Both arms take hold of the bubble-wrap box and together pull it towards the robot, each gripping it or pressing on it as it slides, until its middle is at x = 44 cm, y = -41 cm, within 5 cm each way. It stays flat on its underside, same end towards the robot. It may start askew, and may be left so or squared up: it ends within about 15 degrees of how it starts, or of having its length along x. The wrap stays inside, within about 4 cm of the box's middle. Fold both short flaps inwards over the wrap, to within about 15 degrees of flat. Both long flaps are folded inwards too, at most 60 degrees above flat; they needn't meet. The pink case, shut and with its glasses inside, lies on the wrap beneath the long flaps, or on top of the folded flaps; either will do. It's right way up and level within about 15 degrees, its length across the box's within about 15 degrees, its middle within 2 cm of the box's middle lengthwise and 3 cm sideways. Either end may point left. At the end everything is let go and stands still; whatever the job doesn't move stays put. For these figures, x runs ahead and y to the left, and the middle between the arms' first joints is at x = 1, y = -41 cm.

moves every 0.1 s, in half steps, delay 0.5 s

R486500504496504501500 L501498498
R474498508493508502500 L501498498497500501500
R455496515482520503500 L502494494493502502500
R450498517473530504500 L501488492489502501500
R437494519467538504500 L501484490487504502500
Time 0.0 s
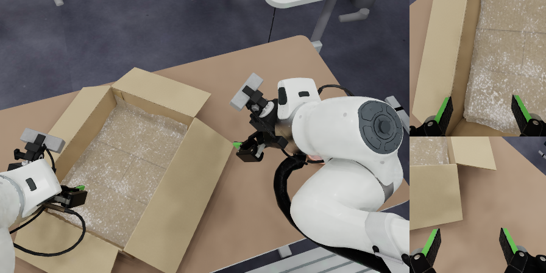C561 R525659343461580546558482580084e612559235 L422669312502588548597510477085e414559182

R432494522465546503500 L502486488484504503500
R430496521466548500500 L503488484480506502500
R429494523469548498500 L504488482478506503500
R431494524469550498500 L504488480476506503500
R431492524470550496500 L505490478473508504500
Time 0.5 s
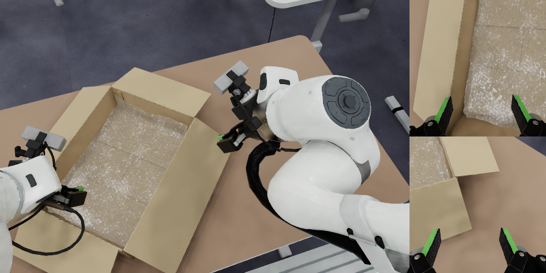C561 R514658345467587538575499566084e605559242 L422668311502591541596510474085e414559181

R431492526473550493500 L504496482474508502500
R429492523473552491500 L503496484476506503500
R430498521474552489500 L502498486479506501500
R431500524477552488500 L504496487483506501500
R447518521481546487500 L502496492487504500500
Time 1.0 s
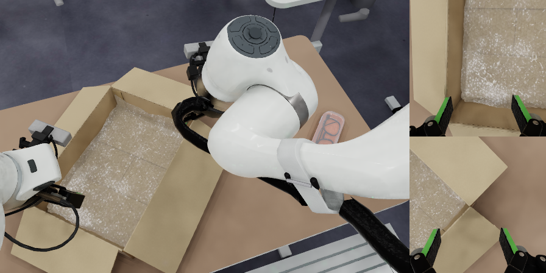C561 R496658350482596521597514522084e592563260 L423666305501598521594507467085e414559182

R462534513485540489500 L502498492489502501500
R485534508492526493500 L501496496492502499500
R494524504497510495500 L503498499
R502508501
hold
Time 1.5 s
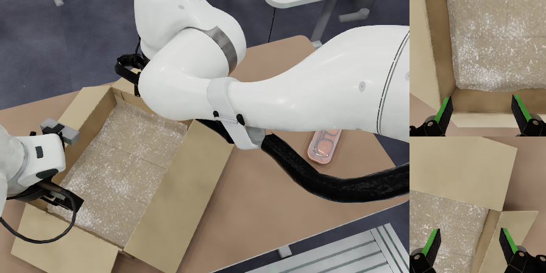C561 R479659355496600504596505472084e578574279 L424665301500600504592502461085e415559186

hold
hold
hold
hold
hold
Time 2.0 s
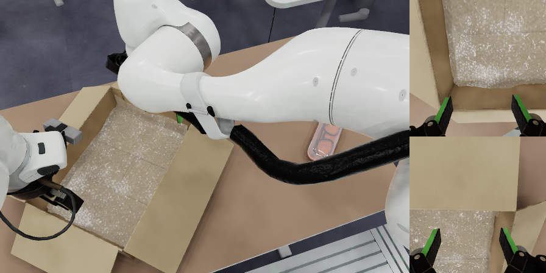C561 R477665356501600500592499461084e571580285 L424665301500600500592500460085e415559188

hold
R500508500 L499508497
R500518500 L499518497
R502538501 L496538499
R503552503 L496554501
R513546506 L488548498
R518530508 L482530496
R523506507 L477506494
R525496508 L475500492
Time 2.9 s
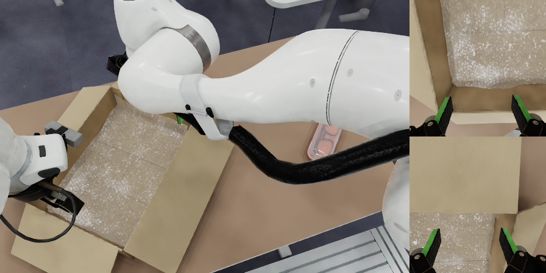C561 R477669356501600500592499461084e571581285 L424668300500600500592500460085e415560189

R528494499 L499498489
R532500487 L521500486
R549500480 L542502480
R556500476 L550500476
R561500474 L555500474
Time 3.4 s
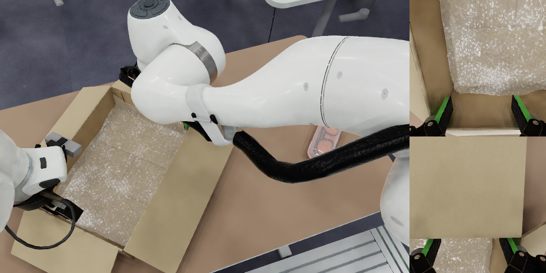C561 R482675359501600500592499460084e572580285 L420675299500600500592500460085e414560190

R561502474 L552500475
R561502474 L552502475
R561500474 L554502476
R558500477 L552502475
R556500478 L547500478
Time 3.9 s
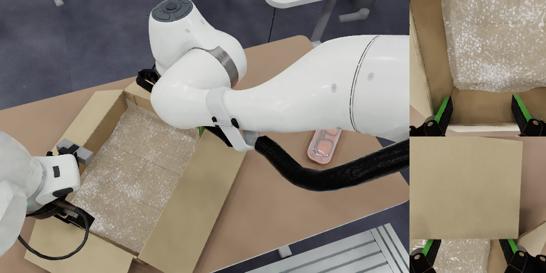C561 R493675354501600500592499460084e579574280 L431675294500600500592500460085e415559187

R539502483 L533500483
R527500488 L520500490
R497500489 L521502501
R477502486 L531502508
R477486488 L524490510
